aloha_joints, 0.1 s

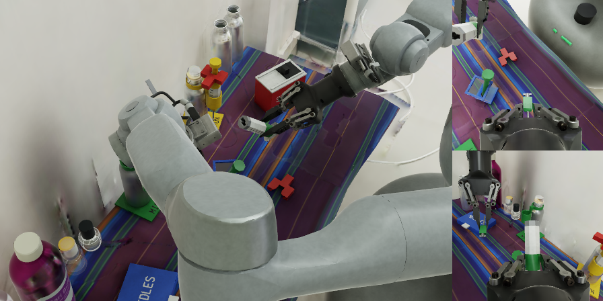R joints -20 27 -43 131 60 -26 25, 427 -36 182, 64 55 -53, 71 -69 13, 25. L joints -44 -49 97 -89 -35 -7 62, 426 127 142, -23 -34 -91, -80 60 -2, 16. Camera 141 676 1068, 29 -55 -78, -89 -46 0
[-0.774, -0.849, 1.702, -1.546, -0.608, -0.119, 1.090, 0.16, -0.347, 0.468, -0.753, 2.280, 1.040, -0.450, 0.431, 0.26]

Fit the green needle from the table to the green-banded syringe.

[-0.837, -0.880, 1.657, -1.615, -0.575, -0.014, 1.115, 0.00, -0.320, 0.462, -0.787, 2.281, 1.049, -0.441, 0.438, 0.00]
